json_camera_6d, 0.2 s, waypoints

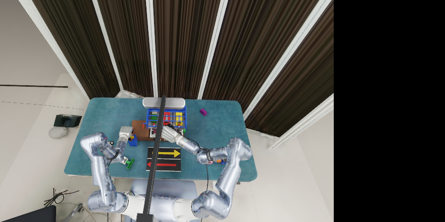R 29 130 1147, 14 10 98, -96 -24 16, 36, tips -22 95 111, -39 125 133, -34 77 77, -48 82 64, -65 80 58. L -258 195 1278, 21 56 80, 4 -82 57, 19, tips -6 101 112, 12 115 145, 13 82 72, 32 78 72, 49 80 66. Camera 1273, 0 -57 -82
{"right": {"position": [0.029, 0.130, 1.147], "rotation": [-0.252, 0.966, -0.061, -0.957, -0.240, 0.161], "gripper": 0.036, "thumb": [-0.022, 0.095, 0.111], "index": [-0.039, 0.125, 0.133], "middle": [-0.034, 0.077, 0.077], "ring": [-0.048, 0.082, 0.064], "little": [-0.065, 0.080, 0.058]}, "left": {"position": [-0.258, 0.195, 1.278], "rotation": [-0.976, 0.092, 0.198, 0.039, -0.820, 0.571], "gripper": 0.019, "thumb": [-0.006, 0.101, 0.112], "index": [0.012, 0.115, 0.145], "middle": [0.013, 0.082, 0.072], "ring": [0.032, 0.078, 0.072], "little": [0.049, 0.080, 0.066]}}

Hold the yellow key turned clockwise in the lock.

{"right": {"position": [0.028, 0.130, 1.147], "rotation": [-0.260, 0.963, -0.066, -0.956, -0.247, 0.158], "gripper": 0.037, "thumb": [-0.022, 0.095, 0.111], "index": [-0.039, 0.125, 0.133], "middle": [-0.034, 0.077, 0.077], "ring": [-0.048, 0.082, 0.064], "little": [-0.065, 0.080, 0.058]}, "left": {"position": [-0.256, 0.192, 1.277], "rotation": [-0.997, 0.013, 0.074, 0.031, -0.825, 0.564], "gripper": 0.027, "thumb": [-0.006, 0.101, 0.112], "index": [0.012, 0.114, 0.145], "middle": [0.013, 0.082, 0.072], "ring": [0.032, 0.078, 0.072], "little": [0.049, 0.080, 0.066]}}
